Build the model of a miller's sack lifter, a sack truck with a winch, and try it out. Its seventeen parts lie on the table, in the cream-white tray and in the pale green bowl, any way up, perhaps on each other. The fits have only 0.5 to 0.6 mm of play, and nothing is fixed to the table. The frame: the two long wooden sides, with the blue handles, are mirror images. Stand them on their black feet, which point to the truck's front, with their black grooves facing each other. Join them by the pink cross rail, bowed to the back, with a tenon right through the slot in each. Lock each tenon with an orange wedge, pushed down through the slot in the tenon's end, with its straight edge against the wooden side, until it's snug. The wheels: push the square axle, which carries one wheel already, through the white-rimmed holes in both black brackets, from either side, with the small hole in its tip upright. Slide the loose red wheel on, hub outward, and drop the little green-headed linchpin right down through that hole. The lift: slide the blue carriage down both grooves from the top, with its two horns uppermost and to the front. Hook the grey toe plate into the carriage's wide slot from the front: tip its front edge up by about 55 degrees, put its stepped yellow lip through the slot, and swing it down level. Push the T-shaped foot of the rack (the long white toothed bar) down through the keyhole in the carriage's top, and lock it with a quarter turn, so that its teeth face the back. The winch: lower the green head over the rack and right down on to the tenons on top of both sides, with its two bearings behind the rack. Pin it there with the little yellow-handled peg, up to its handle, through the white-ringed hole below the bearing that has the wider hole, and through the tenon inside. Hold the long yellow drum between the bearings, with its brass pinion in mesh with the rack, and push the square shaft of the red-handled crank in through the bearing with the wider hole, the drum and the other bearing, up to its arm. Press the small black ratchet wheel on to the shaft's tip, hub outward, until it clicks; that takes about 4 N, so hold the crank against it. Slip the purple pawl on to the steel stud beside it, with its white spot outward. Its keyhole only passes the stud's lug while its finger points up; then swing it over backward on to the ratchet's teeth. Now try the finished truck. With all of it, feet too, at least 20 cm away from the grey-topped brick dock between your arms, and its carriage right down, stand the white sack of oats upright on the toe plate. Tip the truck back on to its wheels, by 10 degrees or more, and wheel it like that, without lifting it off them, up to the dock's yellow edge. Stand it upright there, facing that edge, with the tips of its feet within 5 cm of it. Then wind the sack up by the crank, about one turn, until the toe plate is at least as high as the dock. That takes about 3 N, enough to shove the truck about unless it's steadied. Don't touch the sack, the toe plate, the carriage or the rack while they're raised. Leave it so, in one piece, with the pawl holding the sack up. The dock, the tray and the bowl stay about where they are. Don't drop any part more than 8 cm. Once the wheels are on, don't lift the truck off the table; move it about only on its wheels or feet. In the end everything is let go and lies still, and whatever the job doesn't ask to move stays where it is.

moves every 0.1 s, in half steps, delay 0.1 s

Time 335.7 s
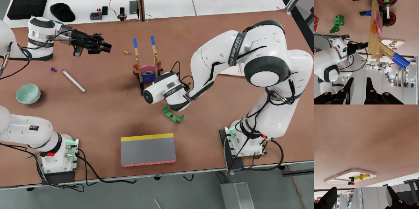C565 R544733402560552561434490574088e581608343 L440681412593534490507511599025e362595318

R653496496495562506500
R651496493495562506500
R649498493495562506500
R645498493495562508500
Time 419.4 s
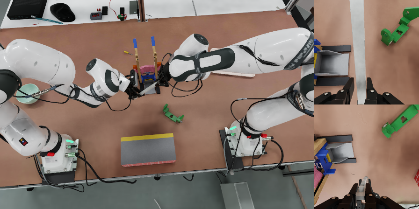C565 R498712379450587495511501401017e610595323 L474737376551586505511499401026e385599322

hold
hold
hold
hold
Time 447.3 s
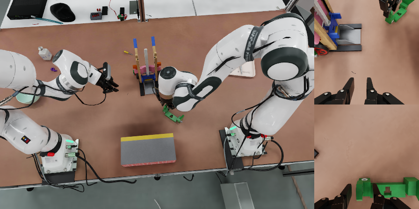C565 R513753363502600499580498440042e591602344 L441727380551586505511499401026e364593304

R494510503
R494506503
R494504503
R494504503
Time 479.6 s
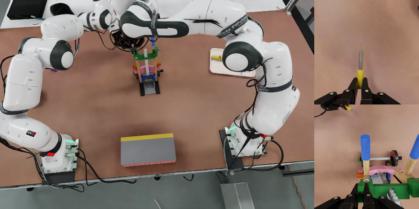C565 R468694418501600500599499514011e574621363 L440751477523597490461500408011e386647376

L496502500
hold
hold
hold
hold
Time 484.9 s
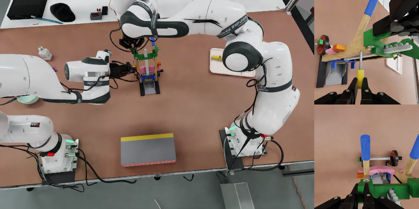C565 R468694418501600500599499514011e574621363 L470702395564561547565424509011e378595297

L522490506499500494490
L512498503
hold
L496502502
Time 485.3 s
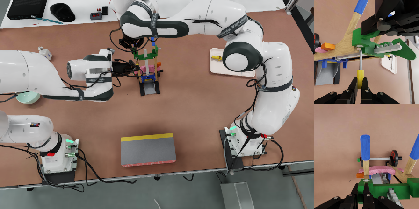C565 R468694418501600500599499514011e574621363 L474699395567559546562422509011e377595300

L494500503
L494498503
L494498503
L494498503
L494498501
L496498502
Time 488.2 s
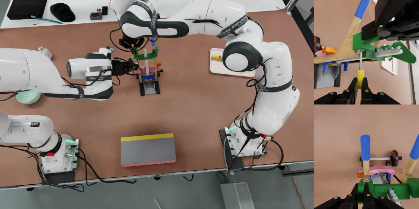C565 R468694418501600500599499514011e574621363 L473699397566559547563423509011e377595301

R504500498 L502506498
L502506498
R504500498 L502506498
R504500498 L502506498
R504500498 L504506498
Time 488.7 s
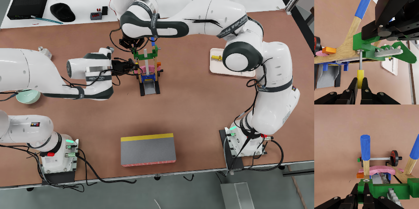C565 R468694418501600500599499514011e574621363 L473699397566559547563423509011e378595301

R504500498 L502504498
R504500498 L502504498
R504500498
R504500498
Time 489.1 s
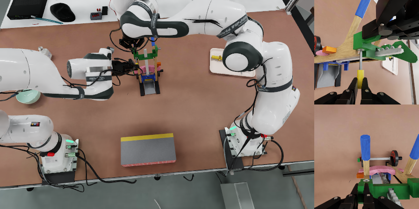C565 R468694418501600500599499514011e574621363 L473700397566559547563423509011e378595301

R504500498 L502500502
R504500498 L502500504
R504500498 L501498506
R504500498 L499498508
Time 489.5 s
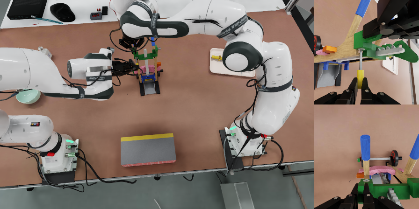C565 R468694418501600500599499514011e574621363 L473700397566559546563423509011e378595302

R504500498 L499498508
R504500498 L499498508
R504500498 L499498508
R504500498 L499500508
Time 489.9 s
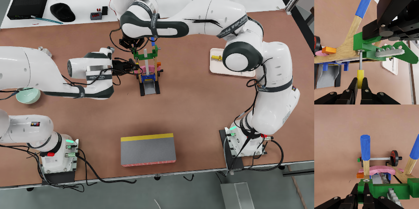C565 R468694418501600500599499514011e574621363 L474700398566559546563423509011e378595303

R504500498 L499500510
R504500498 L497500510
R504500498 L499500508
R504500498 L499500508
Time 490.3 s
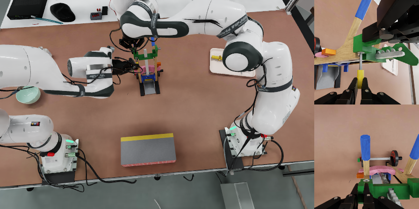C565 R468694418501600500599499514011e574621363 L473700399566559546563423509011e378595304

R504500498 L497500506
R504500498
R504500498
R504500498
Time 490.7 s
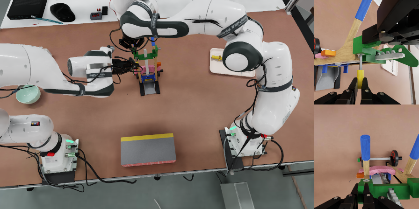C565 R468694418501600500599499514011e574621363 L473700399566559546563423509011e377595304

R504500498
R504500498
R504500498
R504500498
R504500496 L497498506
R503500494 L497498510498502502490
R503500492 L497498516
R503500492 L496498520
R503500490 L499498516
R503500490 L499498514
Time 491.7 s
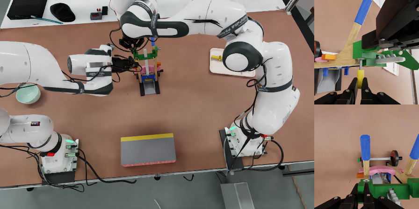C565 R467694418501600500599499514011e574621363 L473700402566560546564423508011e377595306

R503500488 L499498512
R503500488 L499498510
R503500488 L499498510
R503500488 L499498512
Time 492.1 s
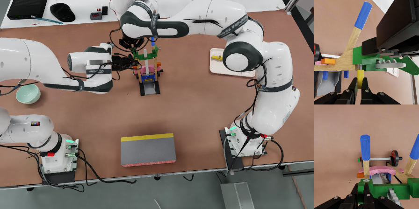C565 R467694418501600501599499514011e574621363 L472700404566560546564423508011e377595309

R503500488 L499500514
R503500488 L499500514
R503500488 L499500514
R503500488 L499500514
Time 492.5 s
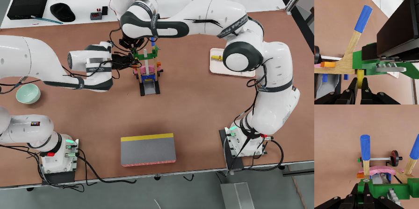C565 R467694418501600501599499514011e574621363 L472700406566560546564423509011e377595310

R503500486 L499500516
R503500486 L496500520
R503500486 L496500522
R501500484 L496500526
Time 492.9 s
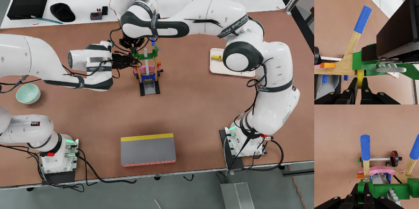C565 R468694419501600501599499514011e575621363 L472700407566560545564424508011e376595311

R501500484 L494500524
R502500482 L494500522
R502500478 L494500520
R500500500500500500490 L500500500500500500490
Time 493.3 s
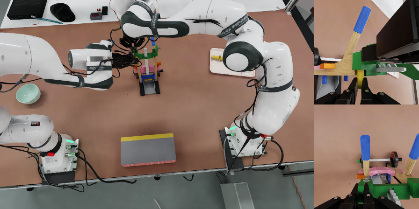C565 R468694420500600501599499513011e575621363 L472700408566560545564424508011e376595312

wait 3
L500500500500500500514
L500500500500500500510
L500500500500500500510
hold
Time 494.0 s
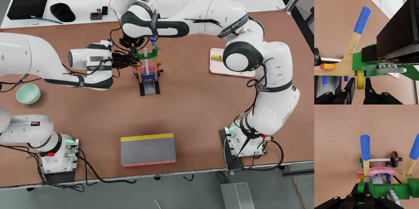C565 R468694419500600501599500513011e575621363 L472700408566560545564424508021e376595312

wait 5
R502500504
hold
hold
hold
hold
L491490493
L479482486
R502500504500500500515 L468472477
R502500504500500500515 L459466468
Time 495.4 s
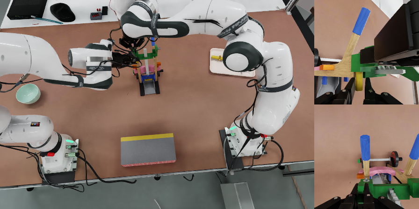C565 R468694419500600501599500513011e575621363 L472699408566561545565424508021e376595311

R502500504500500500515 L455462464
R502498504500500500508 L453464462500500498500
R501492506 L455470466500502498500
R501490506 L458478470498504498500
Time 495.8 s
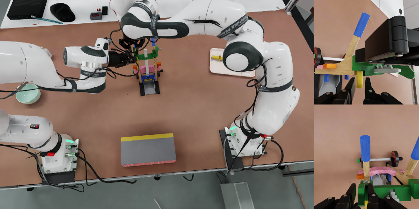C565 R468695419501600501599499513026e575621363 L469696406566560544564424508021e375595304

R499490506 L460482472496504498500
R500490504 L464486475496504498500
R500490502 L464486475494504497500
R500492500 L466486473494504497500
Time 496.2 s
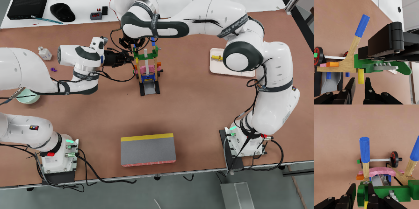C565 R468695420500600501599500513026e575621363 L466694405568560542564423507021e374595297

R500496500 L470488475
L476492476
L480494476
R502502496 L482496478
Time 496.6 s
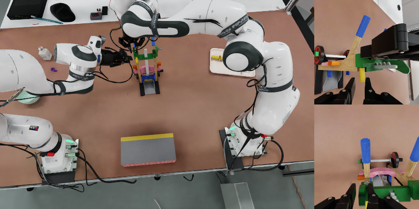C565 R467694420500600501599500513026e575621363 L464693404569560540563423507021e373595295

R504502496 L484496480
R502502498 L484494482
R502500498 L483492484
L487490489
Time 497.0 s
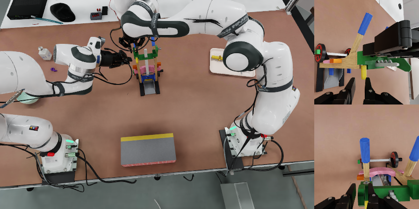C565 R468694420500600501599500513026e575621363 L463693403569561539563423508021e373595293

L493490493
L496494498
hold
L504502502
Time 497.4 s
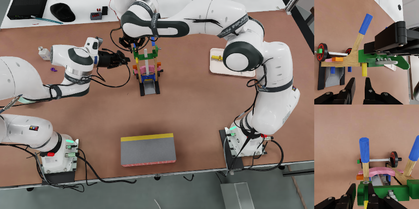C565 R468694420500600501599499513026e575621363 L461692401569560540563423508021e372596289

L506504505
L506504505
L506504505
L506504505
L506504505
L506504505
L506504505
L506504505
L506502505
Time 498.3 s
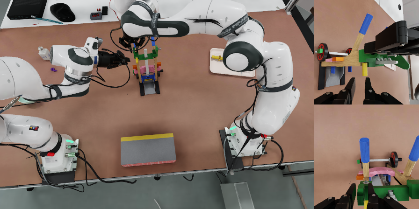C565 R468694420500600501599499513026e575621363 L461692401569560539563423508021e372596289

L504500504
L502500504
hold
hold
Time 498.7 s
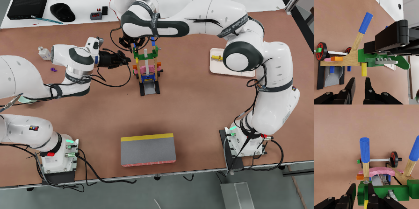C565 R468694420500600501599499513026e575621363 L462692401570560539563422508021e372595290

L496498504
L496500504
L481504506498506498500
L469510509494514495500
L457518510489520491500
R500498500 L447524509485522489500
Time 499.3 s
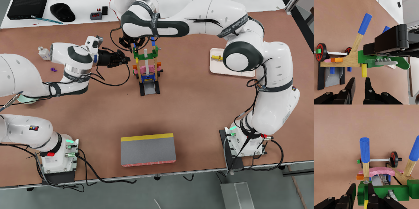C565 R468694420500600501599499513026e575621363 L461692402571560536562422506021e372595291

R500490500 L447530507483522488500
R500484500 L455532506483522490500
R498476500 L459534504483524490500
R498470500 L463536507483524488500
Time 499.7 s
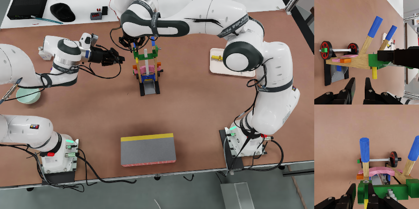C565 R468692420501600501599499513026e575621363 L453696405577559523560420506021e370594297

R500454500 L458540516479530484500
R500442500 L453546528476536482500
R514424503 L453546536474536480500
R524412506500502500500 L454548540474534480500
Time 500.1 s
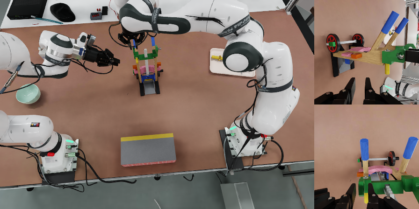C565 R468686419501600501599499513026e575621362 L445702406582557505557418505021e368594309

R563416514500502498500 L467540535478528482500
R599424521500504498500 L478530526481524484500
R632448528500504496500 L495512514489516487500
R660470528500506496500 L504498502495510491500
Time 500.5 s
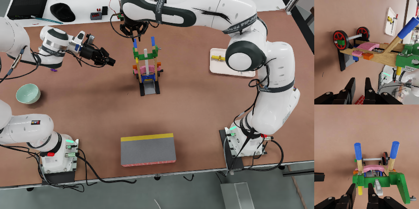C565 R475674422501600502599498512026e578618361 L438710412585551488552415508021e364598329

R675496524501506494500 L509488495499508494500
R679512522502506496500 L507484489500506496500
R675526520502506496500 L505482486
R675534518502506498500 L505486486
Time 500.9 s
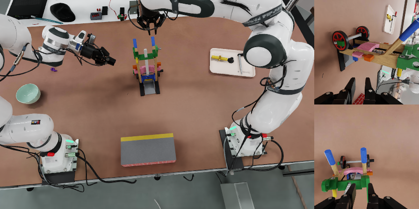C565 R496671429505600501599495511026e590608357 L438710413586549485550414508021e363599334

R671540515502508498500 L503488488
R669544517504508500500 L501490492
R667546515504508500500 L499492494
R665548515504506502500 L498494496
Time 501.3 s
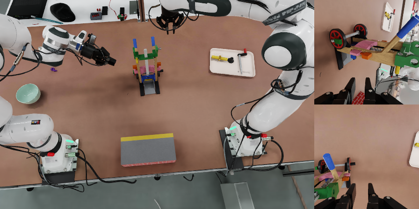C565 R519675434509600501599491508026e601601351 L439709412586548483549413507021e363599334

R661548514504506502500 L496496496
R659550514504506502500 L496498496
R657552514504508502500 L496500496
R655554514504506502500 L496502496
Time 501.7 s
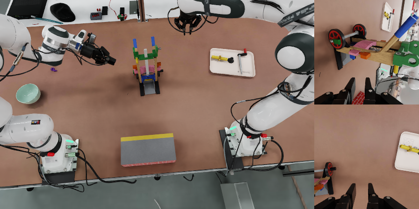C565 R542682439511599501599489506026e609597345 L439708412586548484549413506021e363599333

R655556514504506502500 L496504496
R653558516504506500500 L498504496
R653560516506506501500 L498502498
R653560518506506499500
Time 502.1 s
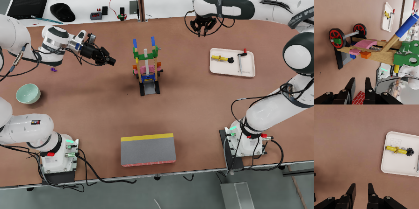C565 R563690444512599500599488503026e614596342 L439709412586548483549413506021e363599333

R653562518508504499500
R653562518508504497500
R651564516508504497500
R649566515509504495500
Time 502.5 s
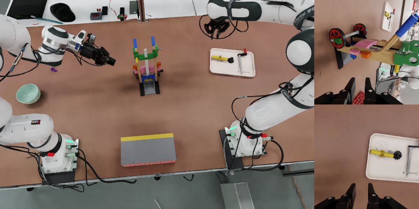C565 R584700449513599500599487500026e617595341 L438709411586548484549413506021e363599333

R645570515509504495500
R643574517507504495500
R639582518506504497500
R637590522504504496500
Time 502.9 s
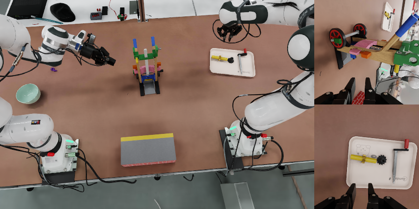C565 R605709452515599501599485498026e620596343 L438709411586548484549413506021e363599333

R634598526505504494500
R630604526505504494500
R624612525505504494500
R618616523505502494500
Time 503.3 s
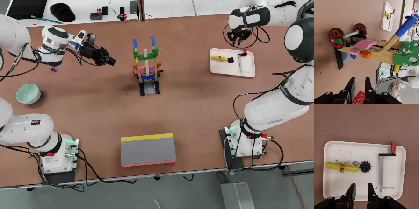C565 R624721456516599501599484495026e621597350 L438709411586548484549413506021e363599333

R603622519503502494500
R589624514503502494500
R563612510503502494500
R545598508
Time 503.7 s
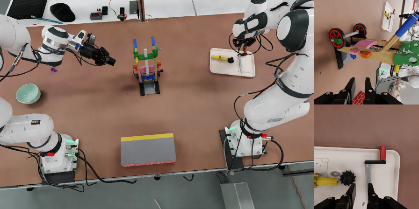C565 R638738458518598501598482493026e622602362 L438709411586548484549413506021e363599333

R530562507
R522530506
R518508506
R516498503506500499500
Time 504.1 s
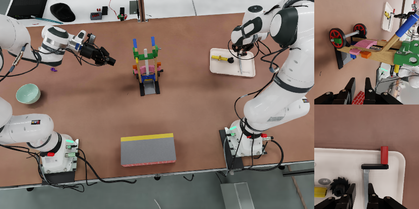C565 R641748459519598500598481493026e621606369 L438709411586548484549413506021e363599333

R516498501
R516500497
R514502495
R509502491
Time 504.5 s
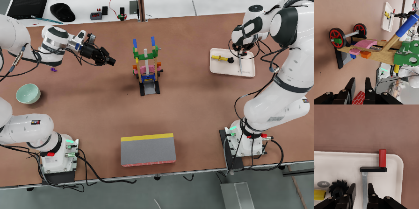C565 R642748461519598502598481493026e622606369 L438709411586548484550413507021e363599333

R503502490
R499500492
R496498496
R498496498
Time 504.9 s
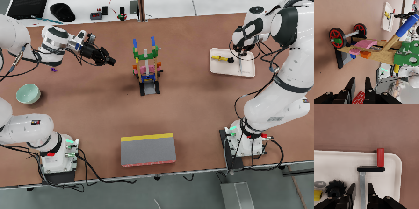C565 R643749460520598503598481493026e622606369 L438709411586548484550413507021e363599333

R498494498
R498494498
R498494498
R498494498
R498494498
R498496498
R498498496
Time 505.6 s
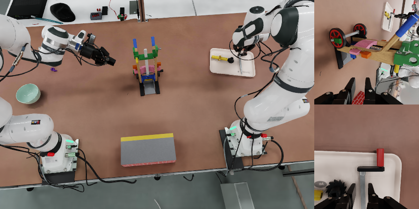C565 R643748460520598503598481493026e622606369 L438709411586548484550413507021e363599333

hold
hold
hold
hold
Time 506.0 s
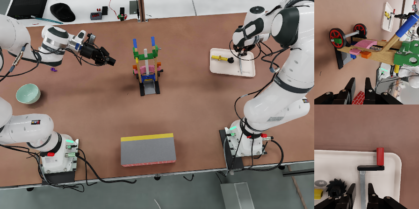C565 R643748459519598503598481493026e622606369 L438709412586548484550413507021e363599333

hold
R502512502
R502524502
R504536502
R506544505
R507542509
R509546513
